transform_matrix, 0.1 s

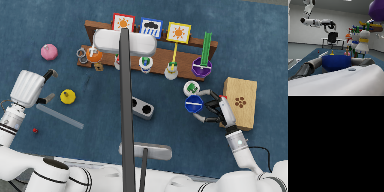R 308 -156 142, 7 99 13, 99 -8 10, 60, tips -3 83 137, -14 135 153, -14 79 81, -30 80 71, -46 83 61. L 298 328 240, 33 -59 -74, 87 -12 49, 54, tips 2 82 134, 19 131 150, 18 80 81, 34 81 71, 54 79 71. Camera -4 -1 1354, 26 3 -97, 11 -99 0
right matrix: -0.108 0.992 0.069 0.308 -0.125 -0.083 0.989 -0.156 0.986 0.098 0.133 0.142; gripper: 0.060; thumb: -0.003 0.083 0.137; index: -0.014 0.135 0.153; middle: -0.014 0.079 0.081; ring: -0.030 0.080 0.071; little: -0.046 0.083 0.061
left matrix: 0.373 0.866 0.332 0.298 0.798 -0.117 -0.590 0.328 -0.473 0.486 -0.735 0.240; gripper: 0.054; thumb: 0.002 0.082 0.134; index: 0.019 0.131 0.150; middle: 0.018 0.080 0.081; ring: 0.034 0.081 0.071; little: 0.054 0.079 0.071

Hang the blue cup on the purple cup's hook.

right matrix: -0.050 0.996 0.081 0.326 -0.261 -0.091 0.961 -0.153 0.964 0.027 0.265 0.155; gripper: 0.016; thumb: -0.004 0.083 0.137
left matrix: 0.373 0.866 0.332 0.298 0.799 -0.117 -0.590 0.328 -0.473 0.485 -0.736 0.240; gripper: 0.060; thumb: 0.002 0.082 0.133
